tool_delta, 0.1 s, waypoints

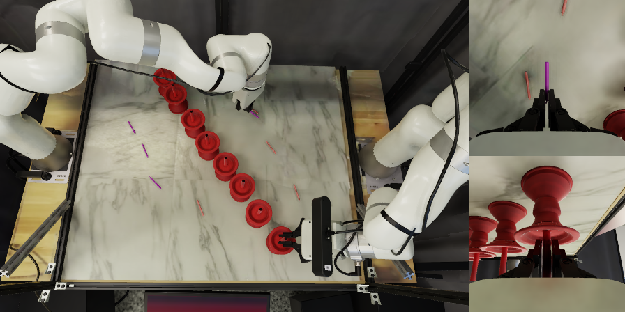R 167 852 72, -79 62 6, -8 -1 -100, 11. L 73 880 499, 0 100 0, -68 0 -73, 3. Camera 947, 3 94 35, 100 -3 0

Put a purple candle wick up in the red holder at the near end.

R500500500500501500498 L498510474500500500497
